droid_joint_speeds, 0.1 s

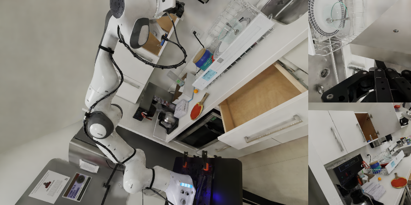R joints -44 26 -5 -70 60 123 10, 656 -508 504, 86 10 -50, 50 8 86, 0. Camera -12 -769 512, 50 85 -16, 31 -34 -89

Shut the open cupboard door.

[0.07, -0.47, 0.06, -0.66, 0.03, 0.17, -0.12, 1.00]
